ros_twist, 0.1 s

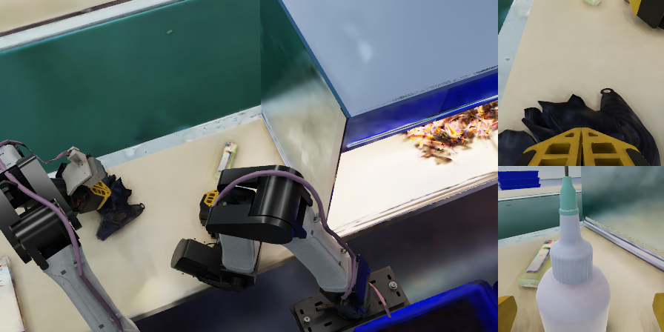R 274 -82 33, 85 -52 -9, -53 -85 2, 93. L 377 172 48, -1 -82 -58, -100 -3 5, 0. Camera -239 105 1075, 48 -19 -86, -37 -93 0

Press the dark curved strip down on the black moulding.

right_twist: {linear: {x: -0.032, y: 0.036, z: 0.044}, angular: {x: 0.12, y: -0.13, z: 0.18}}
right_gripper: {position: 0.094}
left_twist: {linear: {x: 0.007, y: 0.000, z: 0.071}, angular: {x: 0.04, y: -0.17, z: 0.00}}
left_gripper: {position: 0.000}
